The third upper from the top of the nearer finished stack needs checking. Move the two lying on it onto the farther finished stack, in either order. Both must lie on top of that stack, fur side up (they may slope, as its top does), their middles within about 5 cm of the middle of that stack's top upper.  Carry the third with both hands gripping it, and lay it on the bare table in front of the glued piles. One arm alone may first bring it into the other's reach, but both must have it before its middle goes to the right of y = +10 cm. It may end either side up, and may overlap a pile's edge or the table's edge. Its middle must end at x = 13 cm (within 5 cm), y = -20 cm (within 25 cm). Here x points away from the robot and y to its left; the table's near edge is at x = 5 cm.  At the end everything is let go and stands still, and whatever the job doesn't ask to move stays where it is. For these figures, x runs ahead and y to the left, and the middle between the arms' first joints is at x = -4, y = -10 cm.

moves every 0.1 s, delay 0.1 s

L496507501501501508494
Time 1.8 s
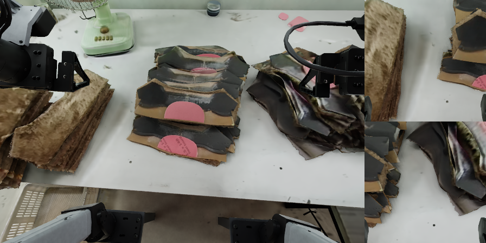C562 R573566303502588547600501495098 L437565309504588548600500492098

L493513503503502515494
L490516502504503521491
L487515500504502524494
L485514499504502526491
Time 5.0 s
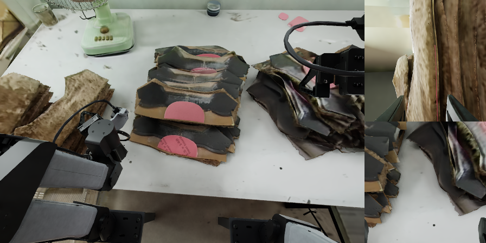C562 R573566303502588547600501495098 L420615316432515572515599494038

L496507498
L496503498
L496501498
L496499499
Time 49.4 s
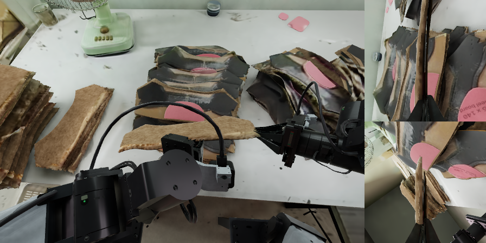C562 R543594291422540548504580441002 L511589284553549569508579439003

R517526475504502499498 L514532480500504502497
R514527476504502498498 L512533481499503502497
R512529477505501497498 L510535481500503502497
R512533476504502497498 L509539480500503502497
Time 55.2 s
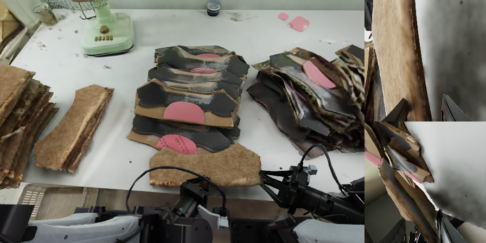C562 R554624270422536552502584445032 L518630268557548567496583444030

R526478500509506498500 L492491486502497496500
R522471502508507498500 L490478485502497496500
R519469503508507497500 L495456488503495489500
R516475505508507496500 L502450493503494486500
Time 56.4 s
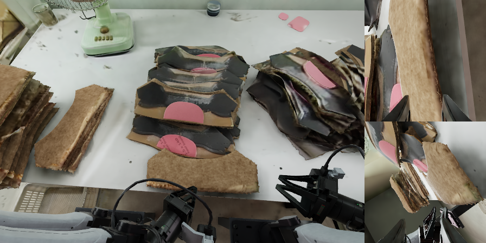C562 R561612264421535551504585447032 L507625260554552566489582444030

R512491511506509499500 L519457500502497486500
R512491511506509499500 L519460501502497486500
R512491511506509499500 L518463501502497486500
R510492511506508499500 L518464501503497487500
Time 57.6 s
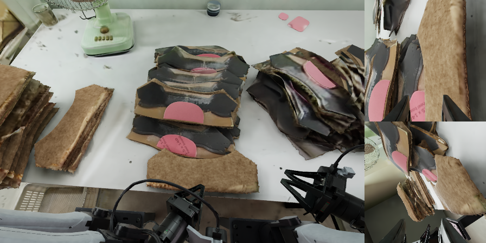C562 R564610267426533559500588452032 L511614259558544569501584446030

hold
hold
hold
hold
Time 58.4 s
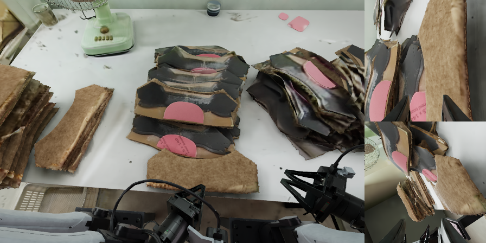C562 R564610267426533559501588452032 L512614259558544569501584446030

hold
hold
hold
hold
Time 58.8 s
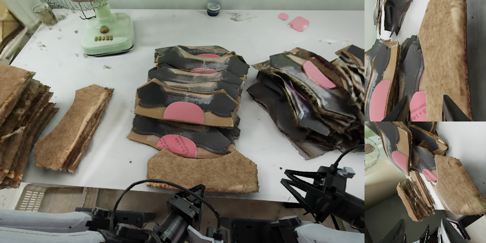C562 R564610267426533559501588452032 L512614259558544569501584446030

hold
hold
hold
hold
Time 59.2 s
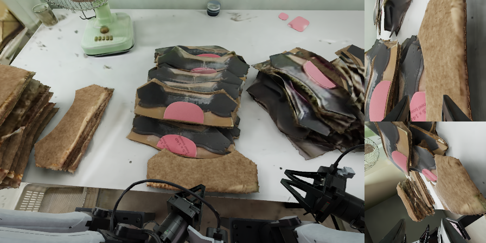C562 R564610267426533559501588452032 L512614259558544569501584446030

done
